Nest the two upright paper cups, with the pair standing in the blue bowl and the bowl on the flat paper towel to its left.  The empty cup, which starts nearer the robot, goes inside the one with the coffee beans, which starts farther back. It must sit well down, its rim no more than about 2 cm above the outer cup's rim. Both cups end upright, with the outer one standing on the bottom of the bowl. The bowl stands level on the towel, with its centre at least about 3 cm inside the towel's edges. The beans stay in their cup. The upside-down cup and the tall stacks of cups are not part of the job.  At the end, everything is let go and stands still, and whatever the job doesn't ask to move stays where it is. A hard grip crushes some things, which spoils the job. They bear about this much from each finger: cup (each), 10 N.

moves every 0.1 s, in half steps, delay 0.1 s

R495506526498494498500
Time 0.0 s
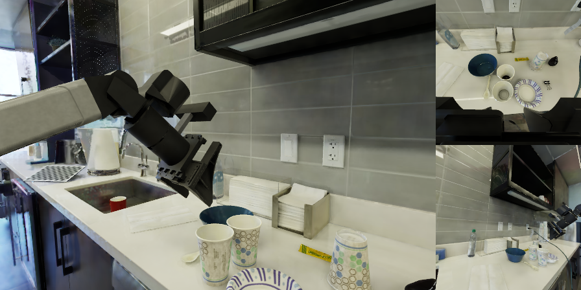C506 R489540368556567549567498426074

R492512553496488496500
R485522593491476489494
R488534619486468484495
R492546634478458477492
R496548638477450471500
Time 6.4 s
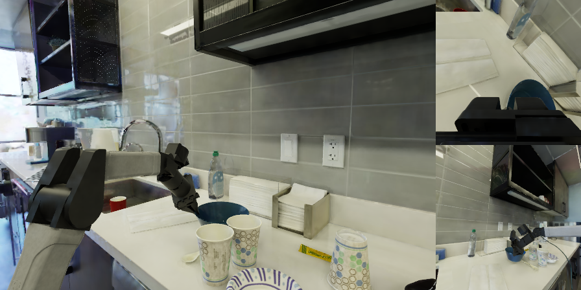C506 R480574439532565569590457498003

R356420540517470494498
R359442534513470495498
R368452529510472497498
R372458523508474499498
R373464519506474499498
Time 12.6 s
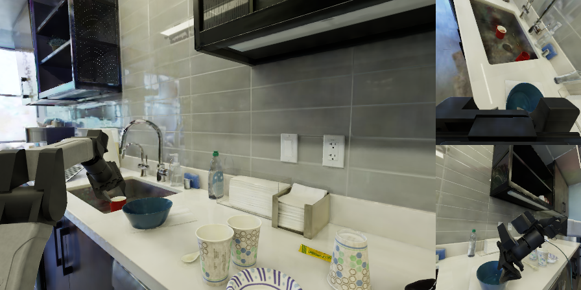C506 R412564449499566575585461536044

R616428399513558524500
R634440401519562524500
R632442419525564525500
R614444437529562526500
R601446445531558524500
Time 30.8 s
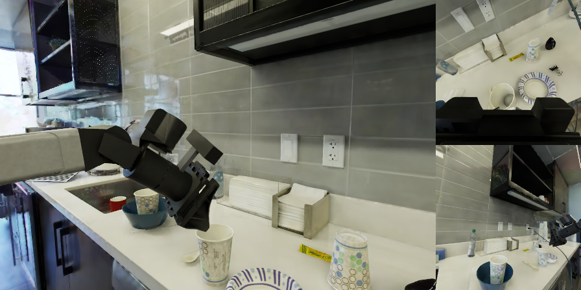C506 R493554369564558550542528414036

R555554527
R544538523
R536530520504498496500
R525518513
R513514506
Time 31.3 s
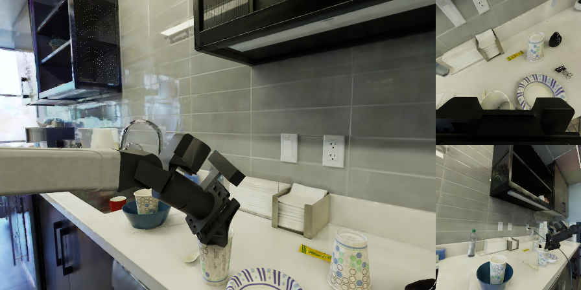C506 R501564374564559550541528413036

R508510503
R504510500
R502512498
R502514498
R502512496
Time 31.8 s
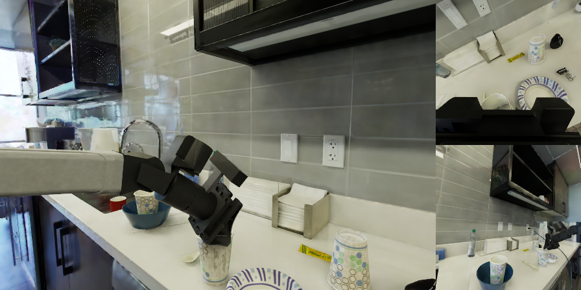C506 R502564374564557551542529414036

R502510498
R500506500
R498504500
hold
hold
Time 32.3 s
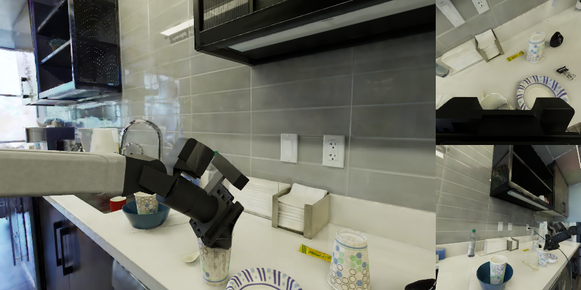C506 R503565374564558550542529414036

hold
hold
R500498500500500500470
R500498500500500498470
R500498500500500498483
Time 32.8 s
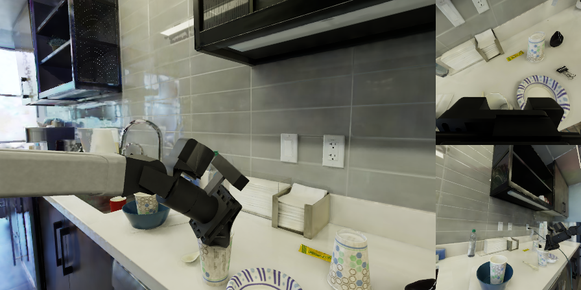C506 R503565374564558550542529414013

hold
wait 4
R495478505500498500500
R493458509500496502500
R486422520500492502500
R480394534502490500500
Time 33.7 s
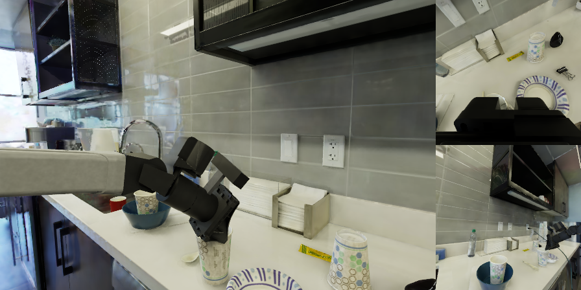C506 R503563374564558550542528414004

R460380552502482500500
R441386558502478502500
R423402570500472504500
R415418577499470506500
R407436588499466506500
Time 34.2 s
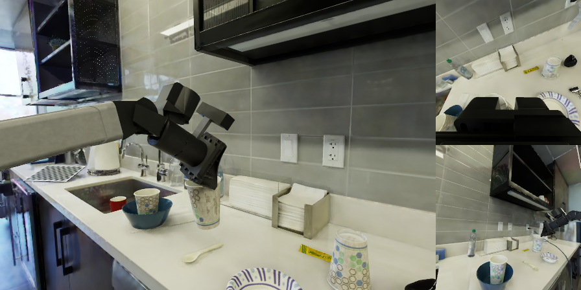C506 R496536388560550563556530423004

R405448594501466506500
R402464601502466504500
R401470605504466504500
R400482611505468505500
R402488613508470503500
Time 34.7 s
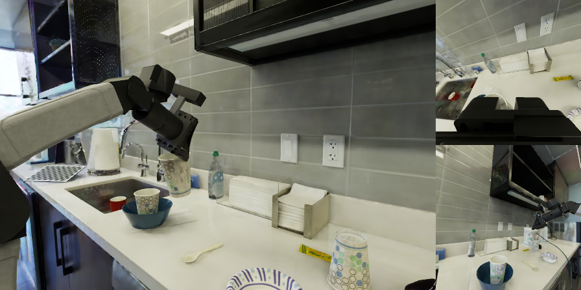C506 R476524410542546578575531441004

R406498614508472503500
R410498618512474503500
R420496614514480502500
R429494607516482502500
R439490592516486502500
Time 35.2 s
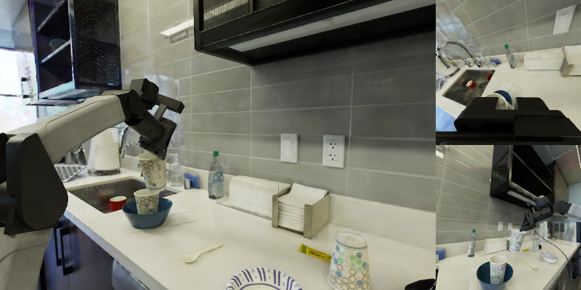C506 R456528433524545586586532460004

R448486583516490502500
R460484568514494502500
R465484560512496501500
R479486538510498503500
R491486523508502503500
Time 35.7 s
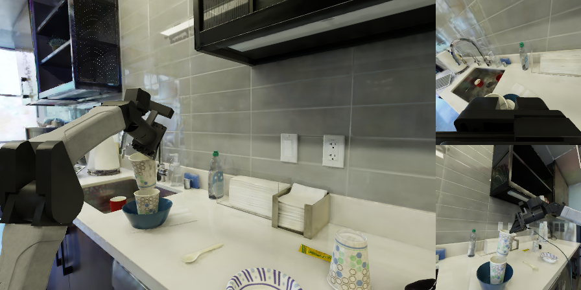C506 R446530447516541590589533469004

R499486510506504503500
R503486508506504503500
R501486508506504503500
R501484508507502505500
R501488508506502503500
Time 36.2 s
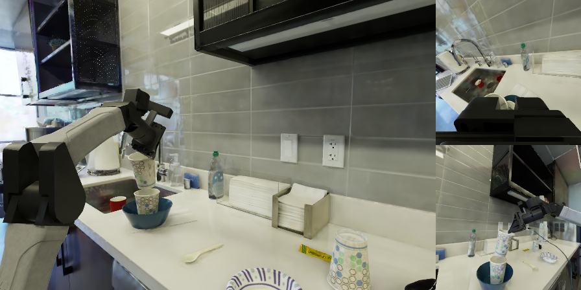C506 R445529448516541590589533469004

R499492506
R500498504
hold
hold
hold
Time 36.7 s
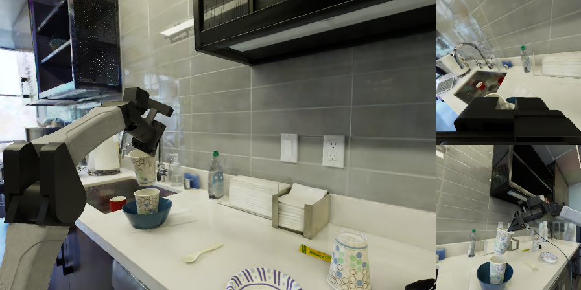C506 R445528449516538591588535469004

hold
R500520504494500503500
R501536508489500505500
R501560512483498506500
R501578510479498506500
R501586508475498505500
R501592506473500505500
R499600506471500505500
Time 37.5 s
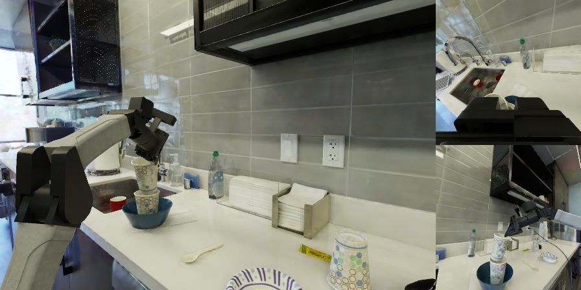C506 R446537453516544588588535467004

R498604504471498505500
R498598500471498503500
R496596498471498503500
R495582493478498501500
R495572489482498502500
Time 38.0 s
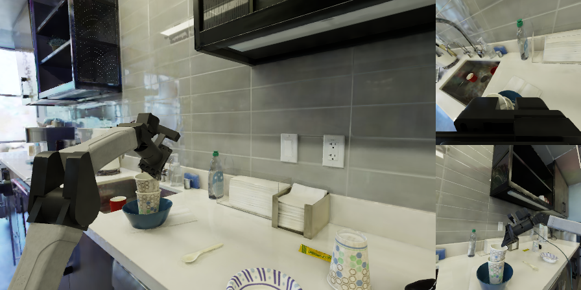C506 R447551456515554583587533463004

R496552485488498501500
R497520490
R497494492
R497490488
R495490487
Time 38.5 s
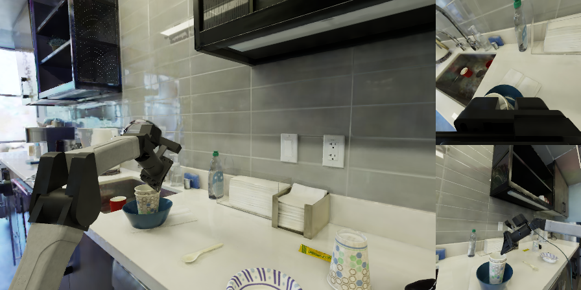C506 R446560456514560579587531461004

R495490487
R497490488500498498533
R497490490498498498533
R497490490498498500522
R497494492
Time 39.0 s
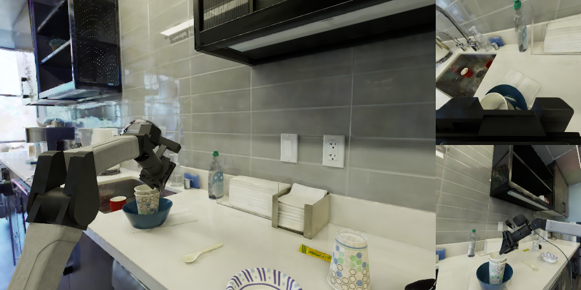C506 R446560455514559579587531461037

R497492494
R498490496
R498488496
R500488500
R500492500
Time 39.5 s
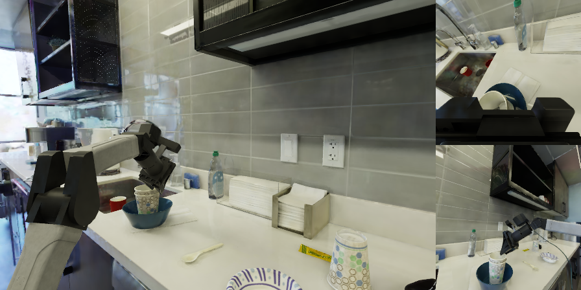C506 R446560454514561578587530461037

R500496502
hold
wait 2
R497484494
R494468483
R484448464
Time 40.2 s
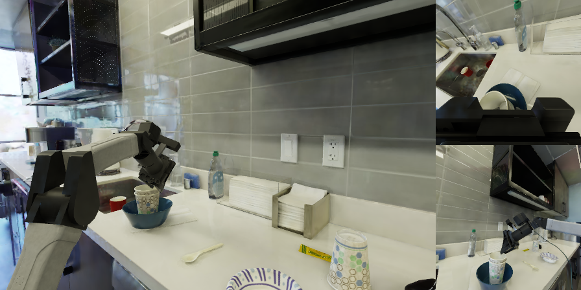C506 R446558454514560579587530461037

R476440447
R470440428500500500510
R469446422500502500510
R473470424496504502510
R478494433492504501500
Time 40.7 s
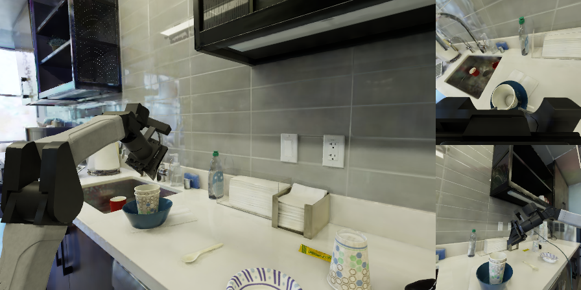C506 R440543443513556582588531465048

R488524462488504503500
R498544484485506504500
R504548498487506505500
R504548500487506505500
R504542502489506505500
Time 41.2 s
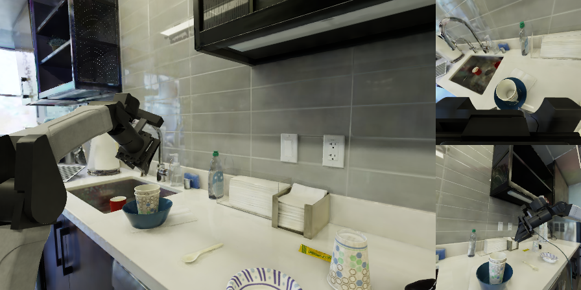C506 R438539436513556582589531465049

R504532502492506503500
R504528502492504503500
R502524504494502501500
R502520504
R501518506
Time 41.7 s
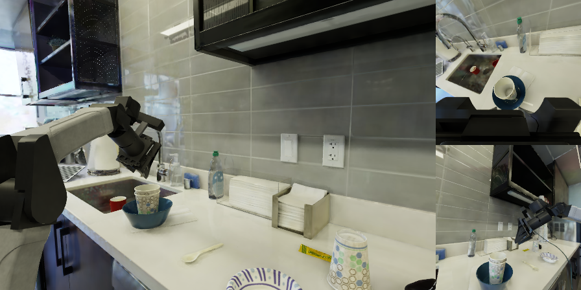C506 R438541435514558580587531462049

R501514506
R501508506
R500506504
R500502504
hold
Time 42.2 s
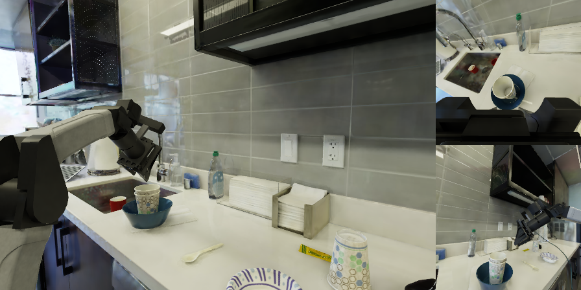C506 R438543436514560579587530461049

hold
hold
hold
hold
hold
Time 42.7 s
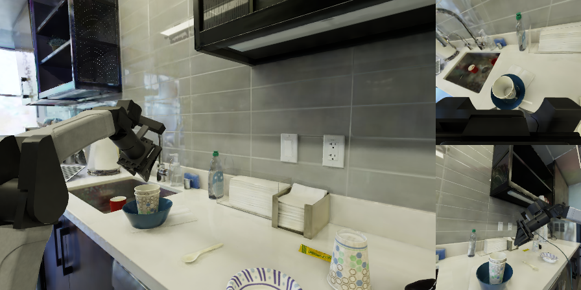C506 R438544436514560579587530461049

hold
hold
hold
hold
hold
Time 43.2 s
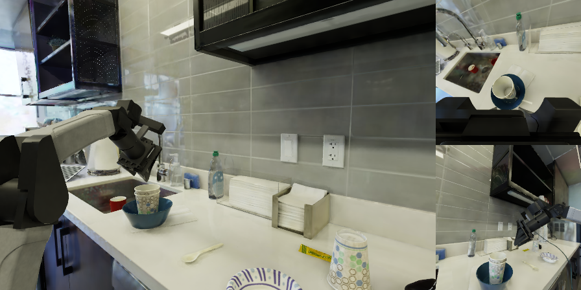C506 R438544436514560579587530461049

hold
hold
hold
hold
hold
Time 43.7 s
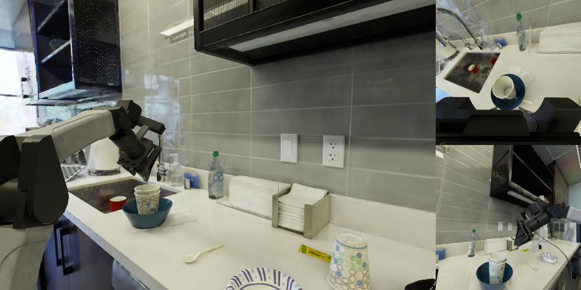C506 R438544436514560579587530461049

done
